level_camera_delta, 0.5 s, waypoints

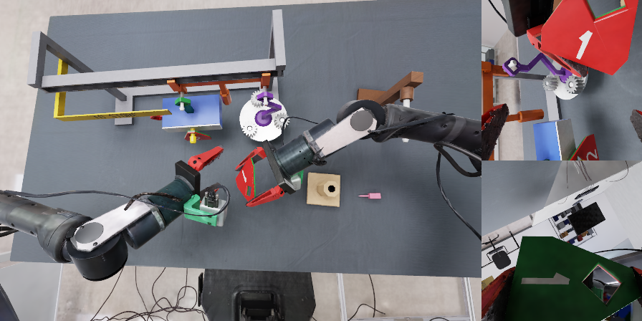R -20 455 23, -82 34 -46, 27 -48 -84, 80. L -84 453 48, 58 62 52, -16 72 -67, 94. Camera 717, -7 99 15, 100 7 0

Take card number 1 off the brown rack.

R500500500500500500484 L517473472507533519501
